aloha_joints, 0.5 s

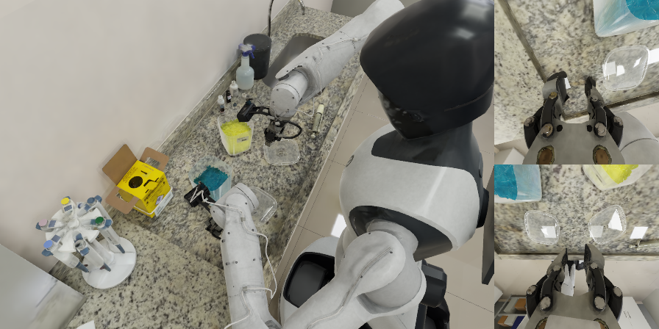R joints 51 -60 -37 -110 63 57 41, 393 -120 199, 20 0 -98, 2 -100 1, 30. L joints 38 -40 -42 -117 29 35 -82, 422 185 108, 35 -15 -93, -29 -95 5, 32. Camera 144 532 996, 27 -53 -80, -89 -46 0
[0.660, -0.698, -0.736, -2.046, 0.503, 0.610, -1.439, 0.26, 0.888, -1.050, -0.638, -1.926, 1.108, 0.997, 0.715, 0.25]

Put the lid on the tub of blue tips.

[0.595, -0.735, -0.602, -1.996, 0.410, 0.678, -1.344, 0.25, 0.815, -1.094, -0.670, -2.037, 1.513, 0.961, 0.174, 0.25]
